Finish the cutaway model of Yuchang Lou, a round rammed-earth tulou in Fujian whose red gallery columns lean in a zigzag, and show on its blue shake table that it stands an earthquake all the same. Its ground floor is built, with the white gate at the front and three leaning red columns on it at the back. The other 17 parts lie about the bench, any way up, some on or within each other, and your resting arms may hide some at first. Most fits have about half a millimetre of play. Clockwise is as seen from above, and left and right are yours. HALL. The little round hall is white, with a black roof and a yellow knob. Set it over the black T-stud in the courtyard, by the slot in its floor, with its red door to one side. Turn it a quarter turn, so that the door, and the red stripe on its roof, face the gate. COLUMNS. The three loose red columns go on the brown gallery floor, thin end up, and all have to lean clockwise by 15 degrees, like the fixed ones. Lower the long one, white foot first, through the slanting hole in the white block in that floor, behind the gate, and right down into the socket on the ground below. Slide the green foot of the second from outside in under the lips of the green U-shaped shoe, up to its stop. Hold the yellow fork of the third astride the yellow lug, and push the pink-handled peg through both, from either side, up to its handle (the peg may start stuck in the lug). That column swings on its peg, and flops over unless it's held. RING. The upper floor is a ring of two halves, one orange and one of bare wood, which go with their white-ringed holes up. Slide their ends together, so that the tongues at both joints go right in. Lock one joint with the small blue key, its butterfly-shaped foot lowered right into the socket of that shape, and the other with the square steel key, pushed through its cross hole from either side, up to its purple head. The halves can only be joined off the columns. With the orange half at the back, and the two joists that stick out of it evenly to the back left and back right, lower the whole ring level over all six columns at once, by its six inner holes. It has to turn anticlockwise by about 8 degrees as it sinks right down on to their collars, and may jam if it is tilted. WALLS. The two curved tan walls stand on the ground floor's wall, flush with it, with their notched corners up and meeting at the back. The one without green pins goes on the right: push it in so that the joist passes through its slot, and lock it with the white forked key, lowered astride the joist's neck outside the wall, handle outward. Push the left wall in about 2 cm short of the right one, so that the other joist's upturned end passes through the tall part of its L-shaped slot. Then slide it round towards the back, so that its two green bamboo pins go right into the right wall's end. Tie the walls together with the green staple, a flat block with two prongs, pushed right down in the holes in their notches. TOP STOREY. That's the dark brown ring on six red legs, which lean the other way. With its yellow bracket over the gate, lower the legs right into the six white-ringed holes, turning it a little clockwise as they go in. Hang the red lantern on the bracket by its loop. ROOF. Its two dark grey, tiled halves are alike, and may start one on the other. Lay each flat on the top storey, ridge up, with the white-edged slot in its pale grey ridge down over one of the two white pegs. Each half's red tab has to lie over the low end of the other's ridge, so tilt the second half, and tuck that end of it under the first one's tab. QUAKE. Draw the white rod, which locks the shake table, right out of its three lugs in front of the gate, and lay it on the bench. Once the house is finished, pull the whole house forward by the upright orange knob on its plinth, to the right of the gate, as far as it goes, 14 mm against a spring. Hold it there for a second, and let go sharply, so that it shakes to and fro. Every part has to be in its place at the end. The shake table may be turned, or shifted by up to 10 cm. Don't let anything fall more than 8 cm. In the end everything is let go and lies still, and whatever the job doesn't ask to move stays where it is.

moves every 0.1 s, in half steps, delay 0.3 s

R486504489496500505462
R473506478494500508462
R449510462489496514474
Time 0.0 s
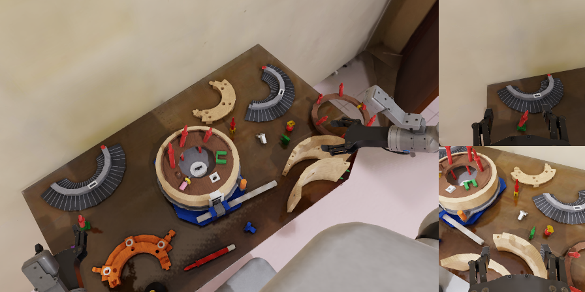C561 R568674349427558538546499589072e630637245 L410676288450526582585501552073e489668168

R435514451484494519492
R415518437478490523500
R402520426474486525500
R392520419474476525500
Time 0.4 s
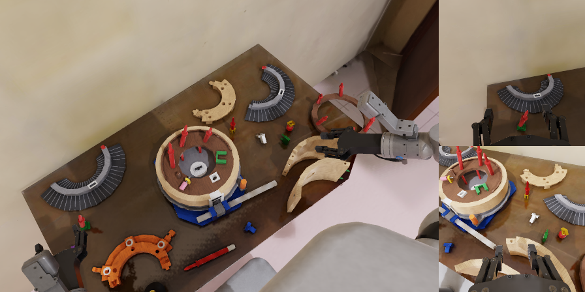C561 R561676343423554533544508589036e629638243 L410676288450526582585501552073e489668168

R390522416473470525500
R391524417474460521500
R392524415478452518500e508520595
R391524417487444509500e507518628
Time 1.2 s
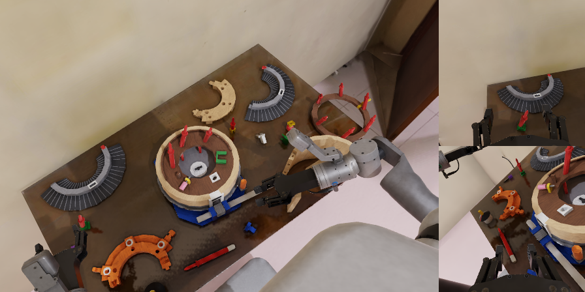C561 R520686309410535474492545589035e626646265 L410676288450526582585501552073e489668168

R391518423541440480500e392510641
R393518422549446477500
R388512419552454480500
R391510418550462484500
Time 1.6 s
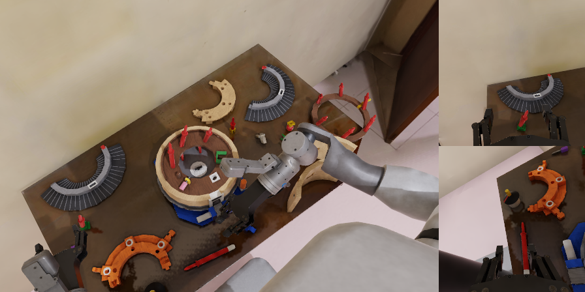C561 R499693292436552444456535583035e612651293 L410676288450526582585501552073e489668168

R395514423550468484500
R410522432543476485500e340476538
R424522441537482489500e357468520
R441530461530488492500
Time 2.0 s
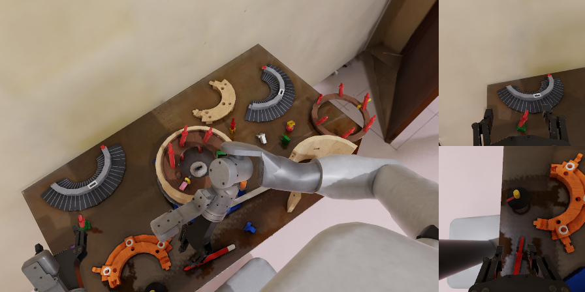C561 R478698277463580453437515576035e582654310 L410676288450526582585501552073e489668168

R450530465525492494500
R469530476513496495500
R479526483507496499500
R490518497
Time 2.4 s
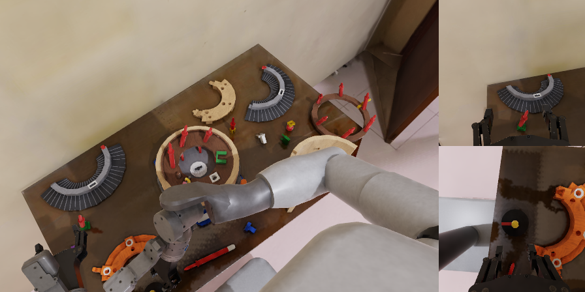C561 R464703265474592471430503571035e556650313 L410676288450526582585501552073e489668168

R498506495
hold
hold
R498516495501502498500
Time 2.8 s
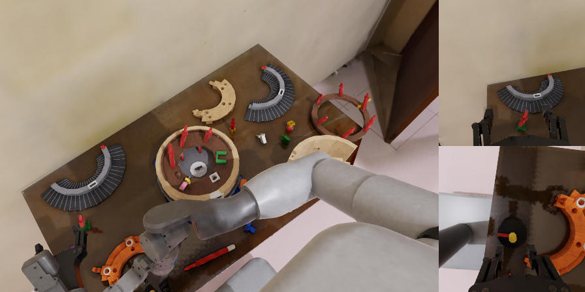C561 R460707263475594475428500570035e549650310 L410676288450526582585501552073e489668168

R497528492
R497540488499502497483
R493544488501502498483
R494536488501500498489
R496526489
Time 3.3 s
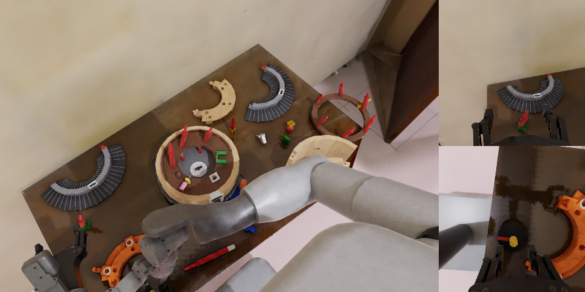C561 R459711262476594476429500570033e548652308 L410676288449526582585501552073e489668168

R497514496
R501506498
R500502500500500500481
R500500500500500500481
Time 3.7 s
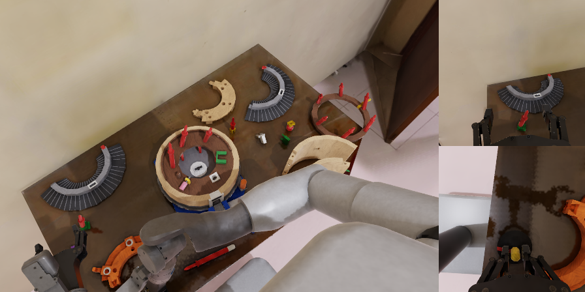C561 R458717260476594476429500571019e548654304 L410676288449526582585501552073e489668168

R500500500500500500490
R500500500500500500490
R500500500500500500489
R500490500
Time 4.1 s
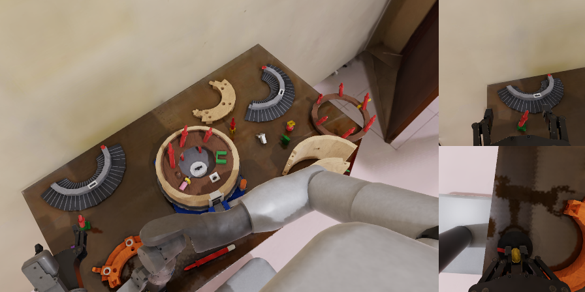C561 R458717260476594476429500571012e548654304 L410676288449526582585501552073e489668168

R500478500
R499480502
R497490501
hold
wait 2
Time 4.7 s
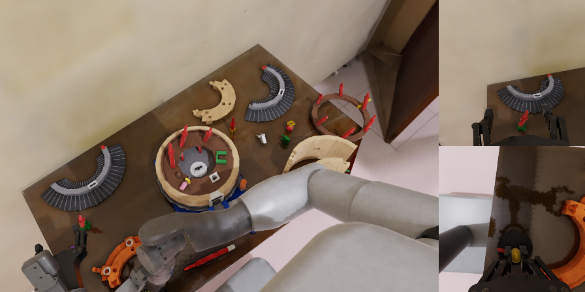C561 R458715260477594476429500571012e548653305 L410676288449526582585501552073e489668168

R510486511493502505490
R520476523487504509490
R529472554476508513490
R536466573467510517490
R535452601464520520490
R532438609461526521490
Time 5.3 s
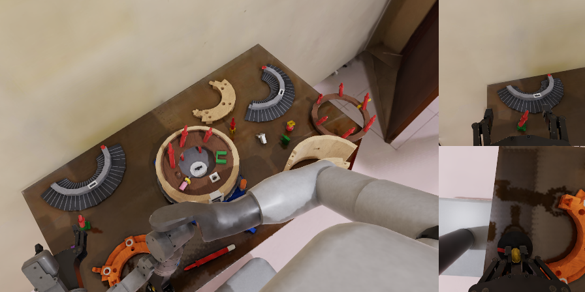C561 R460711263472591470430502571012e555654307 L410676288449526582585501552073e489668168

R525420614473542518490
R523408613485556513490
R528412613496564503490
R532426622504572495490
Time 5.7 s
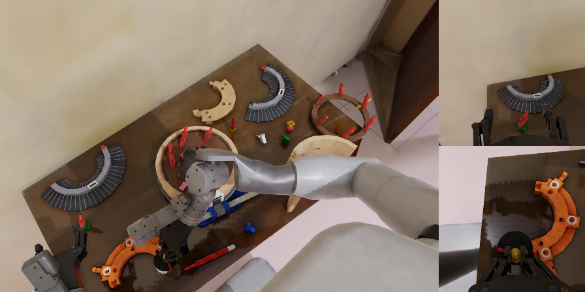C561 R467700282454576454441512580012e576655310 L410676288449526582585501552073e489668168

R530452594507560495490
R526474566505546494490
R530488563506544487490e542424574
R535486579508550484490e529430565
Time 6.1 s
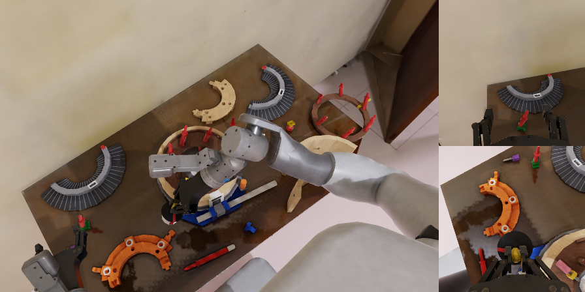C561 R472684306436574479483512598012e589656306 L410676288449526582585501552073e489668168

R541490582507558481490e516456541
R543492576503562479490e497488516
R543496572501566479490e482502505
R543496567500566478490
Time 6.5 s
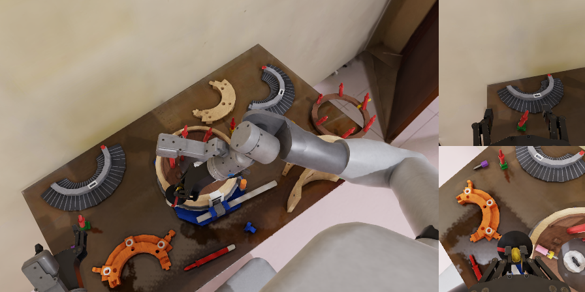C561 R474681316436576496507511599012e594649312 L410676288449526582585501552073e489668168

R542500565493578472490e459470543
R540502564486590469490e452370614
R539518566486584464490e440314638
R540528577490576462490e428316612
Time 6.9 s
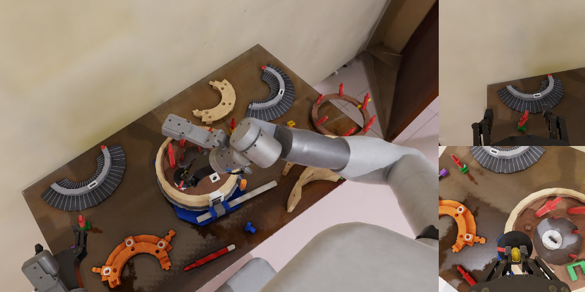C561 R478679326444581516539510591012e591646316 L410676288449526582585501552073e489668168

R531536597497564470490e434378564
R512540599501546479490
R503544563501526489490
R501542540501514494490
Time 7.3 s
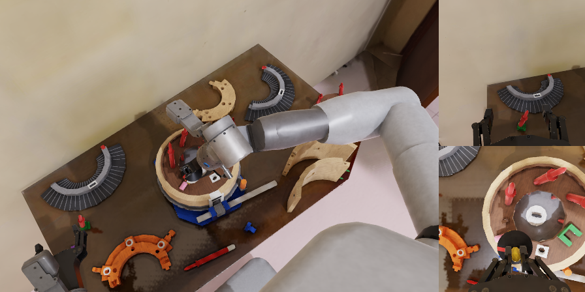C561 R483684334471592526579508561012e581625332 L410676288449526582585501552073e489668168

R502552519499506497490
R502564505e493512497
R505560498e493510497
R504546502
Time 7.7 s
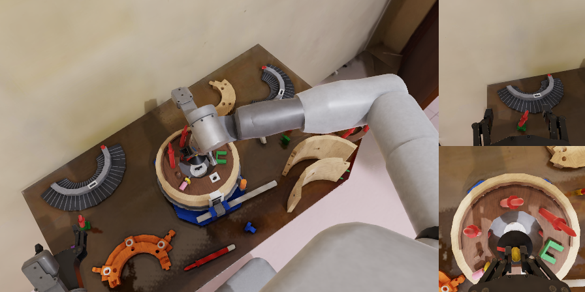C561 R483692347483594531589501546012e574621334 L410676288449526582585501552073e489668168

R502524501
R503510499
hold
hold
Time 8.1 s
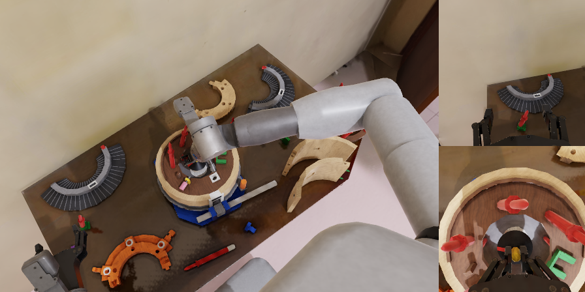C561 R484702347483594530589501546012e573623334 L410676288449526582585501552073e489668168

R503504504
R505504504
R503506504
R503508504
R502510501
R503510499
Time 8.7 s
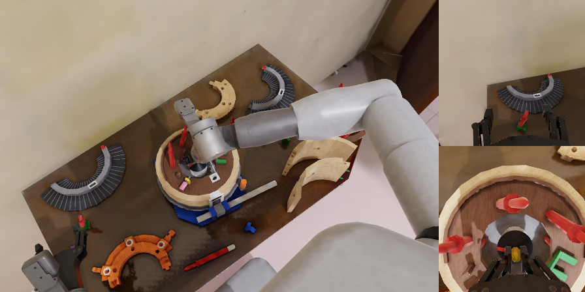C561 R484703347483594530589501546012e573624333 L410676288449526582585501552073e489668168

R500508500
R500508500e495494502
R502508501e494492504
R501506503
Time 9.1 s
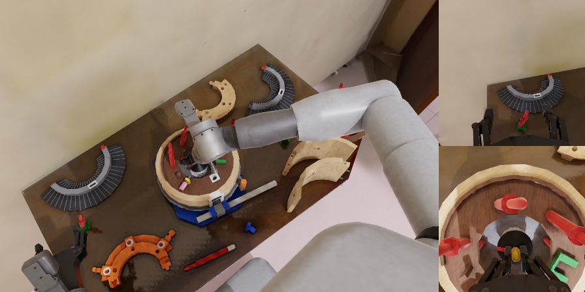C561 R484705347483594530589501546012e573624333 L410676288449526582585501552073e489668168

R501504503
R499500502
hold
hold
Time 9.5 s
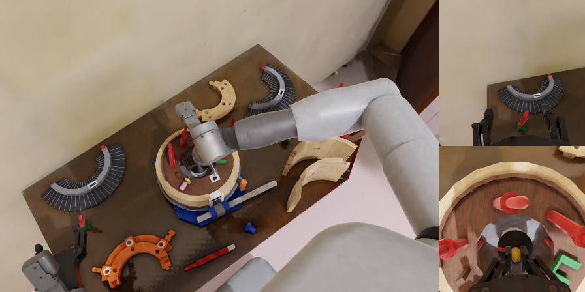C561 R484706347484594530589501546012e573623334 L410676288449526582585501552073e489668168

hold
R499504502
R499508502
R500506500
R501504498
R501504498
R501504498
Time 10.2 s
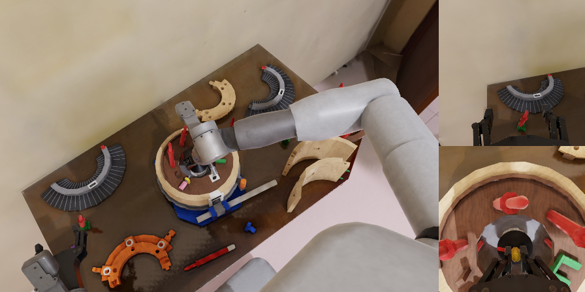C561 R484706347484594530589501545012e573623334 L410676288449526582585501552073e489668168

R501504498
R501504498
R501504498
R501504498
R501504498
R501504498
R501504498
R501504498
R501504498
R501504498500486500490
R501504498500472500490
R501504498498464499490
R503502499499460497490
R503502499501460498490
R504502500500460500490
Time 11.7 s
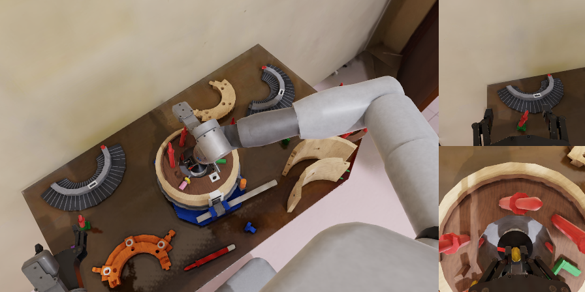C561 R483706347479594528582501557012e574622334 L410676288449526582585501552073e489668168

R504504500500460500490
R504504500501462498490e516498499
R504502502501462498490e512500499
R504502500498462499490
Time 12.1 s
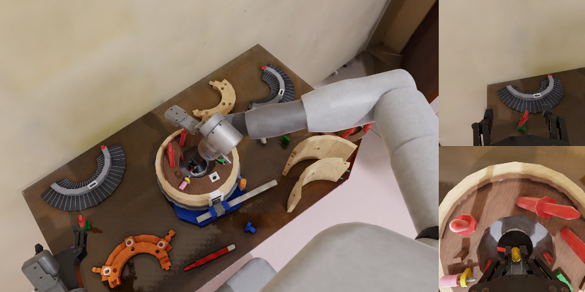C561 R483706347472594521561501579012e578619335 L410676288449526582585501552073e489668168

R504502502499460497490
R504502502501460498490
R504502502501462498490
R504502502500462500490
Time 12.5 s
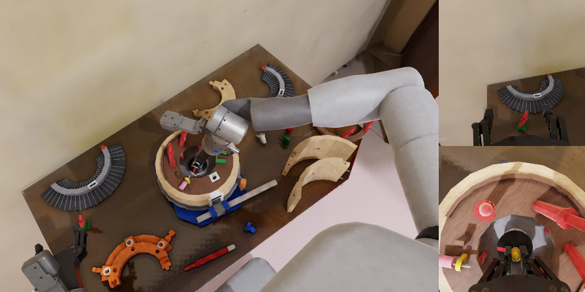C561 R483706346467594512535501594012e580617335 L410676288449526582585501552073e489668168

R502502501500460500490
R503502499501460498490
R503502499501460498490
R503502499501460498490
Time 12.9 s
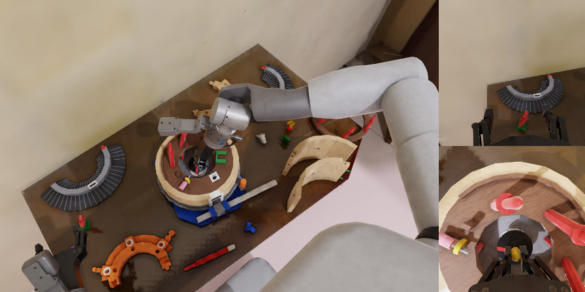C561 R483706347465594502506500600012e579612336 L410676288449526582585501552073e489668168

R503502499501460498490
R503502499501460498490
R502502501501468498490
R502502501501476498490e487504500
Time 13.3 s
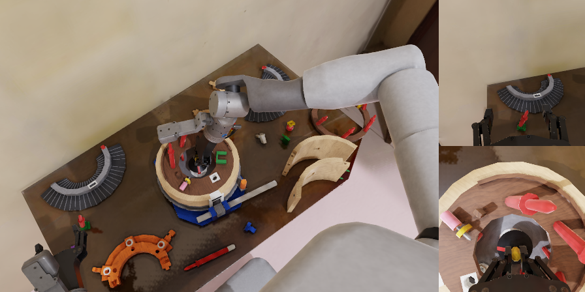C561 R483706346466594492476500597012e575607337 L410676288449526582585501552073e489668168

R502502501500488500490e496508498
hold
hold
hold
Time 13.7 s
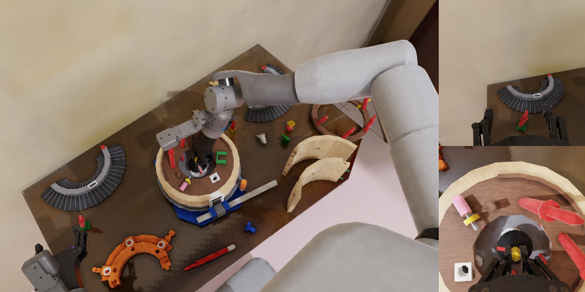C561 R483706346470594485455499589012e571605338 L410676288449526582585501552073e489668168

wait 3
R503502499500514500490
R503502499500526500490
R503502495499526497490
R503502495499524497490
R502502496500516500490
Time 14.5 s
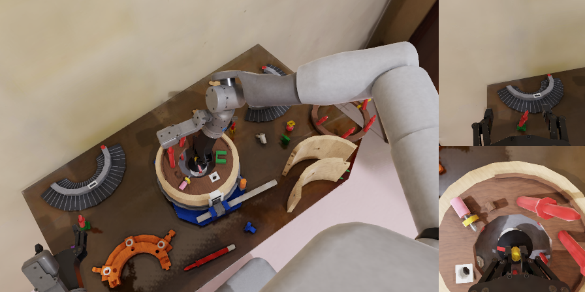C561 R483706346468594487461500592012e573606338 L410676288449526582585501552073e489668168

R504502497500510500490
R504502497500500500490
R504502497500492500490
R503502499501484498490
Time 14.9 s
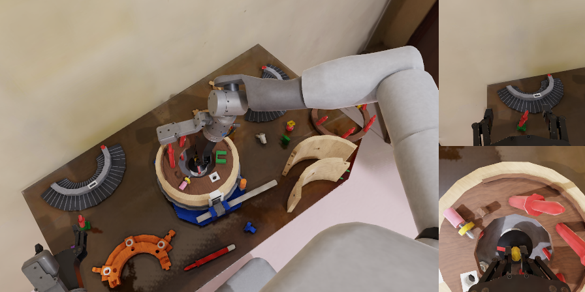C561 R483706346467594492476500597012e575608337 L410676288449526582585501552073e489668168

R503502499501478498490
R502502501501472498490
R503502499501468498490
R502502501501482498490e491504500
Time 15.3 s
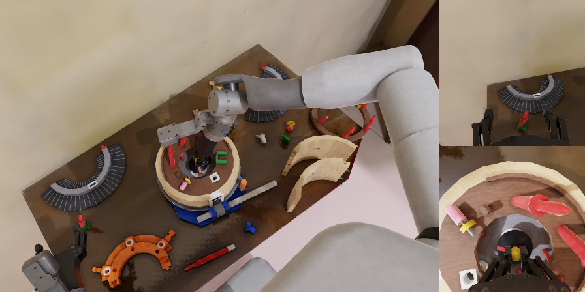C561 R483706346467594489469500595012e575607337 L410676288449526582585501552073e489668168

Re500508500
hold
hold
hold
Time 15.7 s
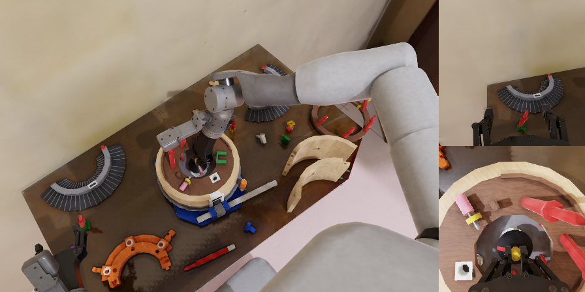C561 R483706346470594485454500589012e572606338 L410676288449526582585501552073e489668168

R503502499500514500490
R503502499500528500490
R502502496500528500490
R502502496500524500490
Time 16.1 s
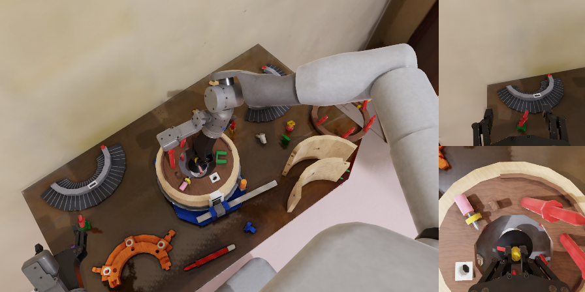C561 R483706346469594485456500590012e573607338 L410676288449526582585501552073e489668168

R502502496500516500490
R501502498500510500490
R503502499500500500490
R503502499500492500490
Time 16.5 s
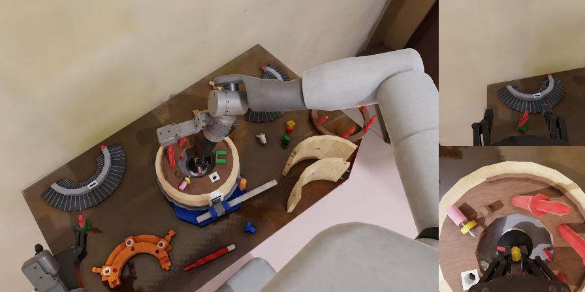C561 R483706346467594491473500596012e576609337 L410676288449526582585501552073e489668168

R503502499500484500490
R502502501501478498490
R502502501501472498490
R502502501501468498490
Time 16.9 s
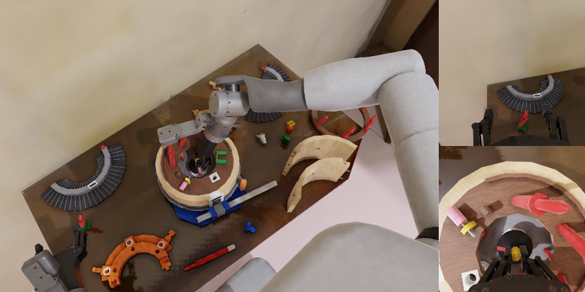C561 R484706345466594490472500596012e576609337 L410676288449526582585501552073e489668168

R502502501501482498490e491502500
Re500508500
hold
hold
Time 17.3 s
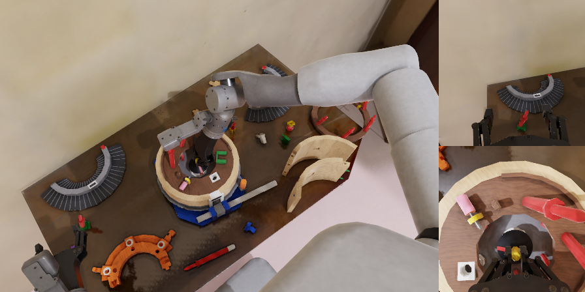C561 R484706345470594484454500589012e573607337 L410676288449526582585501552073e489668168

hold
R502502501500500500516 L488486501504498500463
R502502501500500500516 L476472504508494502463
R502492501500498500513 L457448506516488503475
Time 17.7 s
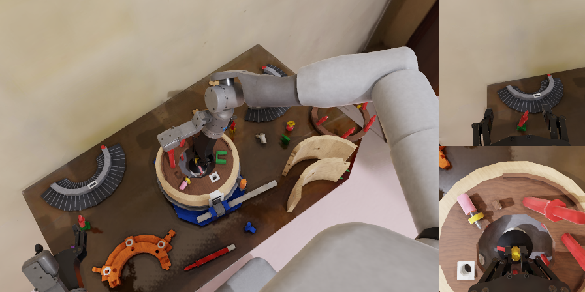C561 R484706345470594484454500589012e573608337 L410676288449526582585501552073e489668168

R501482503 L446434505521486501493
R504462506 L431416505527482500500
R505444507 L420402504530476499500
R515418510503504504540 L422404505530476497500e472514558
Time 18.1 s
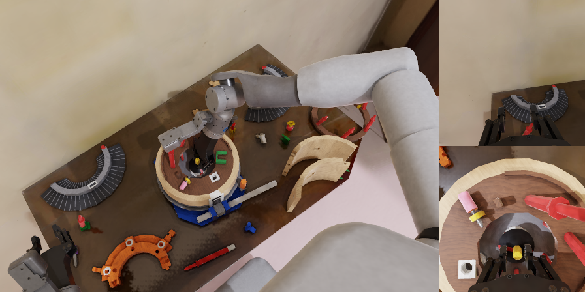C561 R485707345471594484453501588026e574608337 L405669289445519582583498556037e488669172

R525400508502506505540 L429412505531478495500e465510554
R543380507501510512534 L439428511528478493500
R557370505502512514516e614474475 L447438517525478490500
R578376504502516514506e632484457 L464458529521482484500e473502565
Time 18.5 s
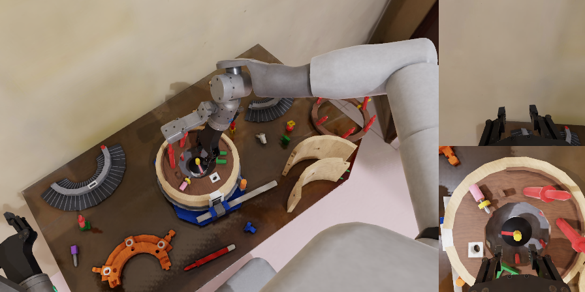C561 R489696346471594484455501589047e581603337 L390651290433504574573483566036e486672183

R588384502501520516500 L475474537519484480500e467498555
R606408502502524519500 L495500551510488480500
R616424503503524521500 L509516560504492478500
R630452503501526521500 L531544570494496475500e492492549
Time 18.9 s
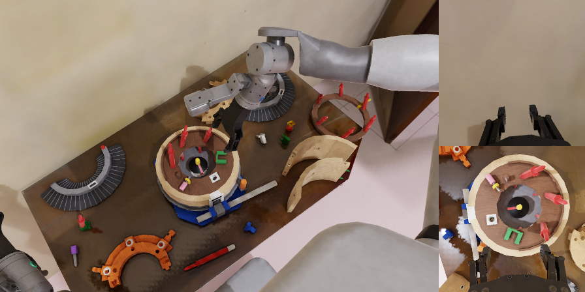C561 R503673347462592488465498594072e603598330 L380641293423500563559465572036e481673197

R636468503503528521500 L543560572489496477500e488492539
R635490501501528521500 L560584569480500481500
R632504502501528521500e567474352 L572600562474502481500
R619518502501526516500e541462378 L577612544468504484500e502500505
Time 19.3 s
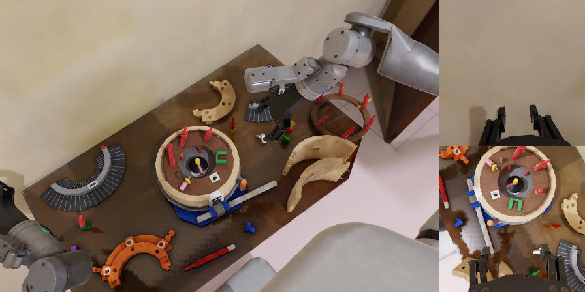C561 R529661348449586497483494598072e630597309 L383647304419513558547456576036e480672207

R611528500499524511500 L575614529467504491500e491502491
R587528500499518511500 L566620505463504498500
R572526503499516511500 L566626492461504499500
R550520502500512509500e479386507 L556628476459502502500
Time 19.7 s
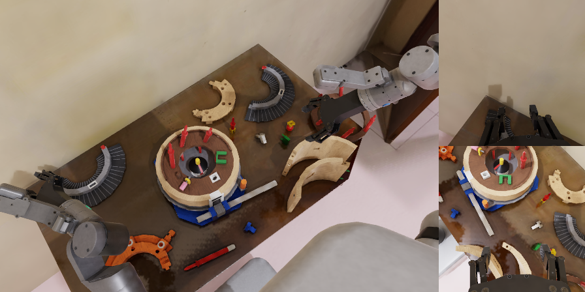C561 R554662348438578508502491600072e643593282 L397668315422534553543466584036e482671211

R547526498497510501500e469386532 L550622471460502505500e481504475
R531524491495504496500 L534610466463502507500e466502475
R513510495 L516594463467502513500
R499496502 L501574470474500512500
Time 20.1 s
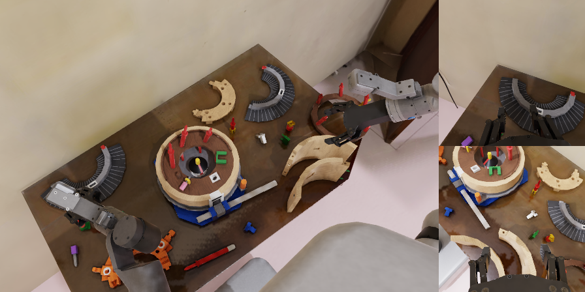C561 R566666349432572515513492599072e642581276 L408692312423546543544490589036e483672208

R498494504 L498568472478500509500
R498494504 L486548482486500506500e474498499
R496494503 L481532493492500503500e467496504
R496494503 L482510500
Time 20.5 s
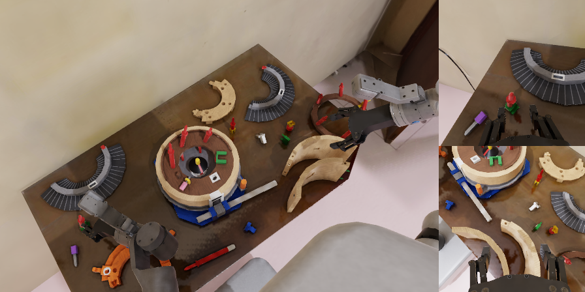C561 R569669347434574514514494599072e640573279 L412710305419549533544512589036e478672205

R497496501 L493502501
hold
hold
hold
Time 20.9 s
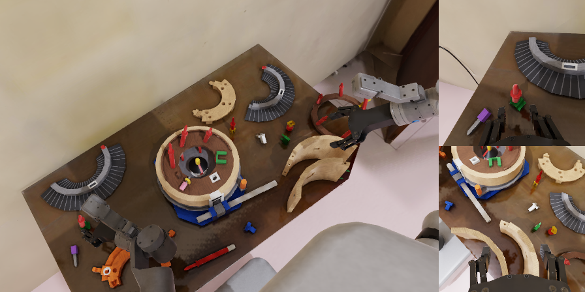C561 R569668348434574514514493599072e640573279 L409716304419549531544518588036e475671206

L490506502497502501500
L485510504
L476514508
L471516510499502502500
L469516509
L471514508e469490514
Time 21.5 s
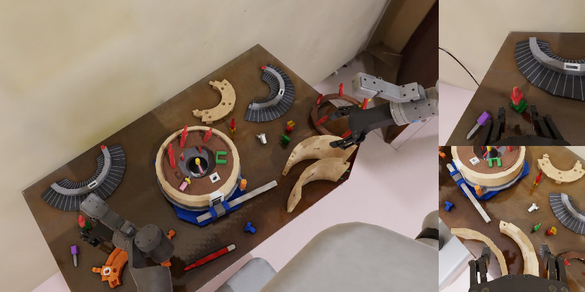C561 R569668348434573514514493599072e640573279 L407718305419549531545519587036e473671207

L479510507e470490512
L481502507
L494502504
hold
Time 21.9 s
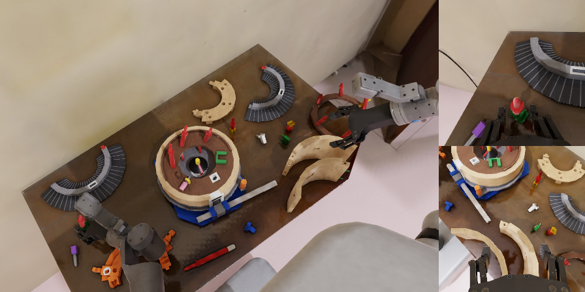C561 R569668348434573514514493599072e640573279 L402721306419549531545519587036e469670209

L502500501500500500464
L500500500500500500464
L500502500500500500478
L502500501500500500489
